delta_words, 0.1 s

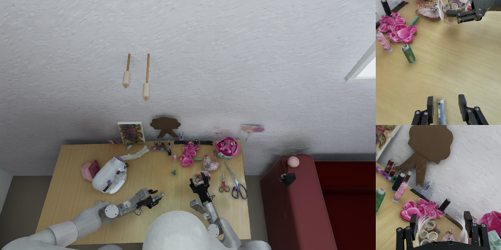R 38 1195 338, -35 -4 93, 78 -57 27, 66. L -170 1226 257, 71 55 44, 51 2 -86, 36. Camera 1314, -1 88 48, 100 1 0

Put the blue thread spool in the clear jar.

R right 0 close 21 L left 19 down 15 near 8 tipright 1 open 1
